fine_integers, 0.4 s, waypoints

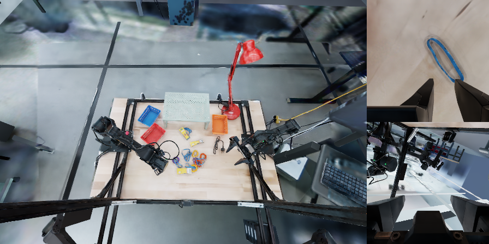R -127 -249 197, -59 81 -2, -76 -56 -32, 79. L -141 210 73, 0 1 -100, -80 -60 -1, 20. Camera -307 26 1043, 43 0 -90, 1 -100 0
-12744,-24884,19746,-17076,5389,14180,7920,-14113,20992,7257,-28053,13936,51,1997

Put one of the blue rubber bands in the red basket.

-12731,-24876,19744,-17074,5395,14176,7920,-14201,21166,5156,-30510,7266,-47,1334
